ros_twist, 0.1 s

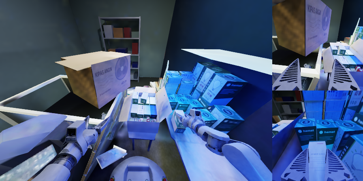R 480 -366 150, 83 -10 -55, -13 -99 -2, 64. L 350 259 286, 94 0 -35, -1 -100 -2, 119. Base. Camera 51 25 716, 81 0 -58, 0 -100 0

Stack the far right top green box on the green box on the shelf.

right_twist: {linear: {x: -0.002, y: -0.001, z: -0.017}, angular: {x: 0.00, y: 0.00, z: 0.00}}
right_gripper: {position: 0.061}
left_twist: {linear: {x: 0.000, y: 0.000, z: 0.000}, angular: {x: 0.00, y: 0.00, z: 0.00}}
left_gripper: {position: 0.119}
cmd_vel: {linear: {x: 0.000, y: 0.000}, angular: {z: 0.00}}
